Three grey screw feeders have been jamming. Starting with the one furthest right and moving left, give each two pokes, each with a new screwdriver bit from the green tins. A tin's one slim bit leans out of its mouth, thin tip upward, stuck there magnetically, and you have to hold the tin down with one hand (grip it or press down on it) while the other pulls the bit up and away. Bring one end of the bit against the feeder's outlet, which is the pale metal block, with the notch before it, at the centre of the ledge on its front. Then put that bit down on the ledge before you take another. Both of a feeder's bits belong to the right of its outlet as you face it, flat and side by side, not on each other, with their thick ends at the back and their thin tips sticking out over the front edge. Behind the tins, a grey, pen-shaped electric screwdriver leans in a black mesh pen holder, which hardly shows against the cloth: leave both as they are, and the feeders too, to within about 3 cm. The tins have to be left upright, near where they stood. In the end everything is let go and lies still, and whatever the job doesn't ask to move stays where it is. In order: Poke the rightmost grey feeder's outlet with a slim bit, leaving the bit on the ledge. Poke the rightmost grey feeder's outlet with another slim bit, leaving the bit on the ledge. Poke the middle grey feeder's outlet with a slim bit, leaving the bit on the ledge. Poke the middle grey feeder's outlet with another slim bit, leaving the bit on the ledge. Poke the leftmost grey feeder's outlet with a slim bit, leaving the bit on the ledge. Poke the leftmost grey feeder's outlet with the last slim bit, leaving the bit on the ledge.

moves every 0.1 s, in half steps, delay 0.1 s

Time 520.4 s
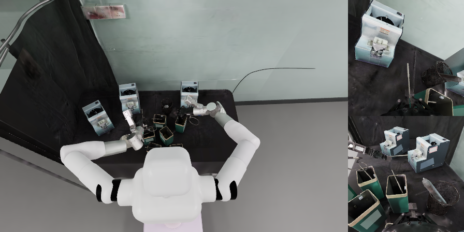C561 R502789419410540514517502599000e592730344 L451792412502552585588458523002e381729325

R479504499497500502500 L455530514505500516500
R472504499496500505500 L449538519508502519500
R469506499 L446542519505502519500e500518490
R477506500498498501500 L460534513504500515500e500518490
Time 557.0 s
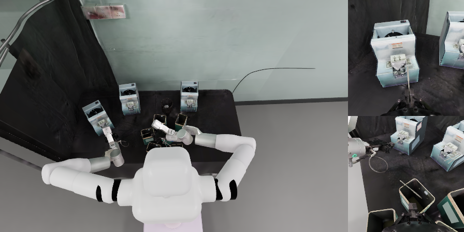C561 R468791378424558530536499593000e593737341 L396805389457544579588503547002e370727303

R498500504499502498500 L488508497502492499499
R498500504 L484506495502490499499
R496498505 L485506494502490499499
R497500502 L490504497502492499499
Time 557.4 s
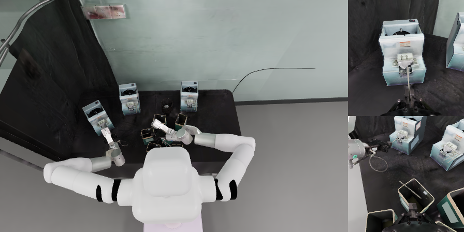C561 R468791379425559530536499593000e593737341 L393806388452543576585501553002e371729304

L496504498e501512494
Le501510492
L496504495
L495504496
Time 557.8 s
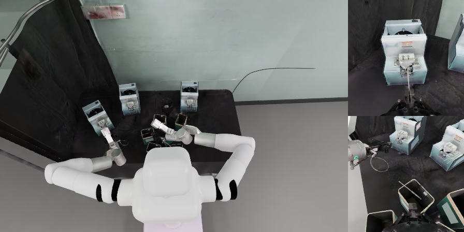C561 R467791379425559530536499593000e593737341 L393806388450543575583500555002e371730304

L496502498
hold
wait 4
L496500505
L495502509501500502499
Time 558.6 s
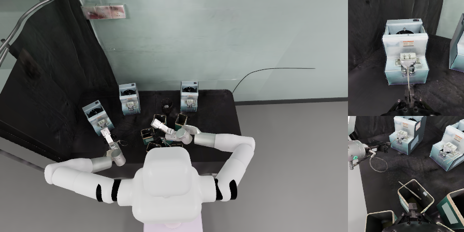C561 R467791379425559530536499593000e592737341 L392806388450543575583500555002e371730304

L493502511
L495500514
L496500511
L497498510
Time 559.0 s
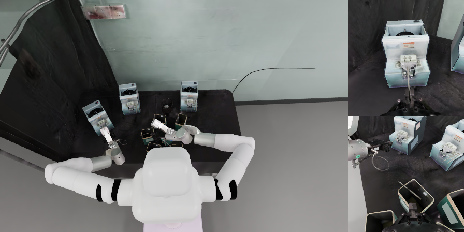C561 R467791379425559530536499593000e592737341 L391807390449542575583501556002e371730304

L498500507
L498500507
L499500506
L499500506
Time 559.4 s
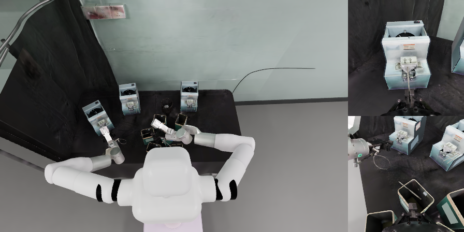C561 R467791379425559530536499593000e592737341 L390807391449542575583501556002e371730304

L499500508
L500500500
L500500500
hold
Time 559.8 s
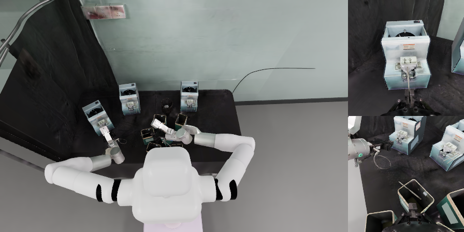C561 R467791379425559530536499593000e592737341 L390807391449543575583501556002e371730304

hold
L509498495
L515498491
L536496505498504497499
L548494519495506496499
L536490520498504497499
